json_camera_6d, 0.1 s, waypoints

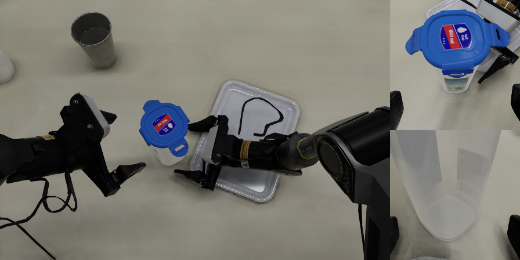R -17 43 789, -88 -4 47, 23 -91 35, 99. L -127 23 626, 59 -10 80, 54 79 -30, 99. Camera 782, 0 -35 -94
{"right": {"position": [-0.017, 0.043, 0.789], "rotation": [-0.411, -0.416, -0.811, 0.225, -0.908, 0.352], "gripper": 0.099}, "left": {"position": [-0.127, 0.023, 0.626], "rotation": [0.600, -0.607, -0.521, 0.535, 0.789, -0.303], "gripper": 0.099}}

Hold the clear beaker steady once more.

{"right": {"position": [-0.036, 0.045, 0.787], "rotation": [-0.375, -0.415, -0.829, 0.208, -0.909, 0.361], "gripper": 0.099}, "left": {"position": [-0.127, 0.024, 0.626], "rotation": [0.605, -0.604, -0.519, 0.530, 0.792, -0.304], "gripper": 0.099}}
